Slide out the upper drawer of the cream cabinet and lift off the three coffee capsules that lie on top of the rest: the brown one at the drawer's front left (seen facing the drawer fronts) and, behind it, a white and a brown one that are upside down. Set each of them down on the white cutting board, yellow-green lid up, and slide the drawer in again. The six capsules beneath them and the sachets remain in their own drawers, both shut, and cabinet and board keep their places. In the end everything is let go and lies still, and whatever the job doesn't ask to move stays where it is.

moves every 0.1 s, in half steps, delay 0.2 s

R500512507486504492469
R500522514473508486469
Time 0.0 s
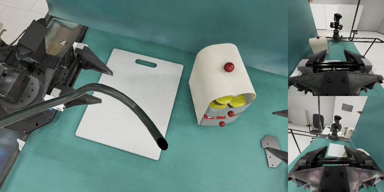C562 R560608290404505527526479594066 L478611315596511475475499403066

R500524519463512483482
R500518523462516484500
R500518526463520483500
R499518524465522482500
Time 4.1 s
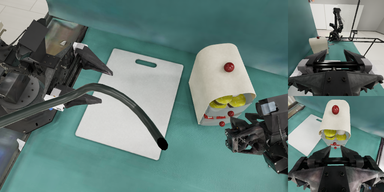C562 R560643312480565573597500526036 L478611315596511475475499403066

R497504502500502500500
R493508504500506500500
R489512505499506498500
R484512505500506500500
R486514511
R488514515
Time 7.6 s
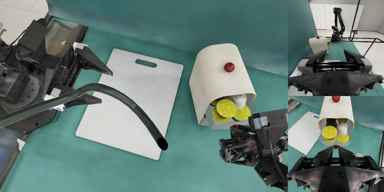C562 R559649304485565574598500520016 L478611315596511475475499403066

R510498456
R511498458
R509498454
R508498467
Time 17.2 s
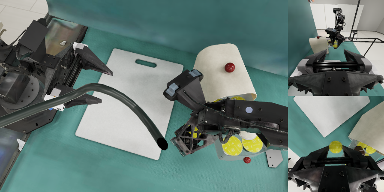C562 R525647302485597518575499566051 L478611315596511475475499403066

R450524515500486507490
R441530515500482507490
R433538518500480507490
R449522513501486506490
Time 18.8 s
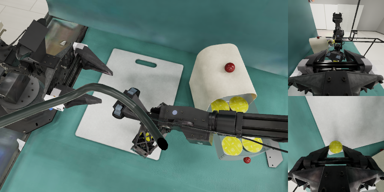C562 R500673308480597511552500585050 L478611315596511475475499403066

R492496503
R492494503
R492492503
R495494503
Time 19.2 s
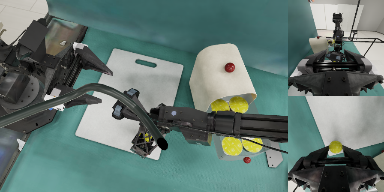C562 R499674308480597511552501586050 L478611315596511475475499403066

R495492503
R495492503
R495492503
R495492503
R495494503
R495494503
R495494503500500504516
R495492503500500504516
R496490500500500504511
R496486500
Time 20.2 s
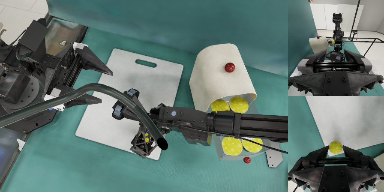C562 R499674308479597511552501586064 L478611315596511475475499403066

R497486502
R498486504
R498488501
R500456500
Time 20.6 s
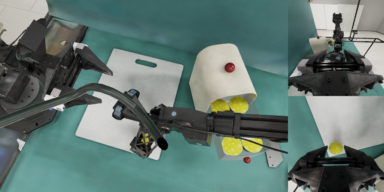C562 R499675308479597511552502585065 L478611315596511475475499403066

R501424497
R525424487503494505500
R545440477503488508500
R560454467503486508500
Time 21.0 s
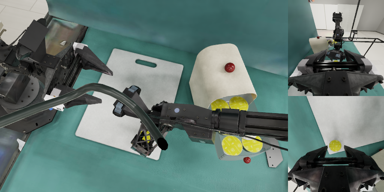C562 R501667308478597511551502586065 L478611315596511475475499403066

R546474471500490504500
R550454467503486508500
R562432459504480510500
R569404455505476511500
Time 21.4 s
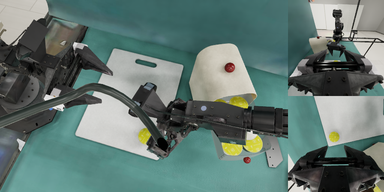C562 R511659304473596511545502589065 L478611315596511475475499403066

R564396455502476511500
R568398458502476511500
R573404459503476508500
R576434474501478506491
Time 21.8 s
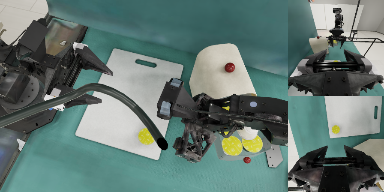C562 R523639298464593509532503595065 L478611315596511475475499403066

R576464490501482506491
R578484503500484504494
R552498508498492501500
R551508510498492501500
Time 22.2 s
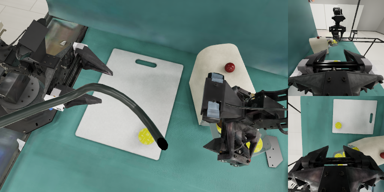C562 R537628295457590506518502598056 L478611315596511475475499403066

R561516511498490501500
R573514518499488503500
R552514515498494501500
R553516514496494500500
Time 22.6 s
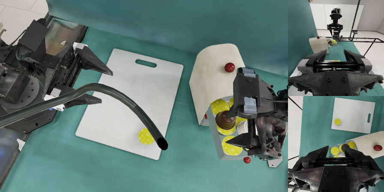C562 R548626298454589505511500599056 L478611315596511475475499403066

R556518510496490500500
R559518515496492500500
R549518514496494500500
R530518507494496499500
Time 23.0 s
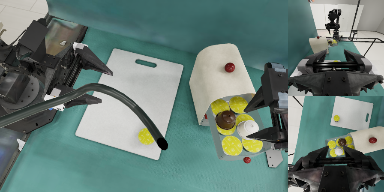C562 R559626301451587504506499600056 L478611315596511475475499403066

R517528504493498497500
R507536503493498497500
R503538505493498497500
R503534508493500497500
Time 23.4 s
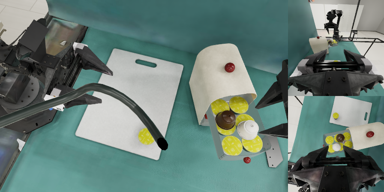C562 R564628302449586503503498600056 L478611315596511475475499403066

R501534506492500495500
R500534504492500495500
R500534504492500495500
R501534506493500497500
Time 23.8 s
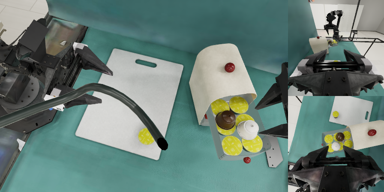C562 R565630303449586502502498600056 L478611315596511475475499403066

R500530504493500497500
R498526501492500495500
R494522499492500495500
R494520499492500495500
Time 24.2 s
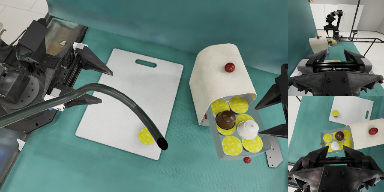C562 R566632304448586502502498600056 L478611315596511475475499403066

R496520500494500494500
R496520500494500494500
R496514500495500496500
R499508498
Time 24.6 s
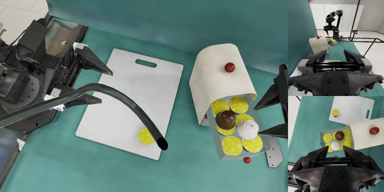C562 R566634304449586501502500600056 L478611315596511475475499403066

R497504499
hold
hold
hold
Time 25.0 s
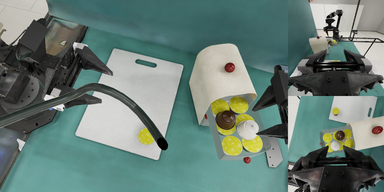C562 R566635304450587500502501600056 L478611315596511475475499403066

hold
R499512498
R498524497
R499528494
R499526494
R500524496
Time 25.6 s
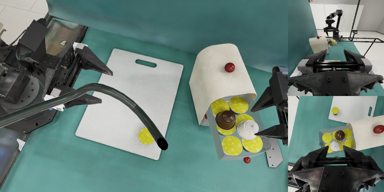C562 R565637304450587501503501600056 L478611315596511475475499403066

R500522496
R501516497
R501516497
R501518497
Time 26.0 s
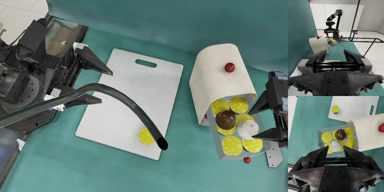C562 R565641304450587501503501600056 L478611315596511475475499403066

R501516494
R501512497
R500510496
R501508497
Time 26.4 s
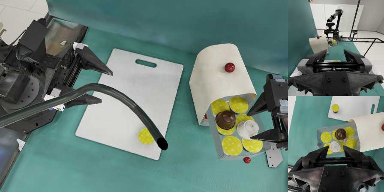C562 R565643304450587501503501600056 L478611315596511475475499403066

R501504497
R502504496
R502504496
R501504497
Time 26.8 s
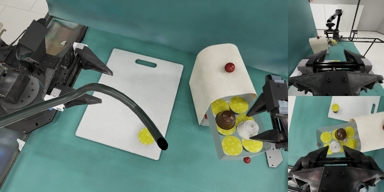C562 R565643304450587501503501600056 L478611315596511475475499403066

hold
hold
hold
hold
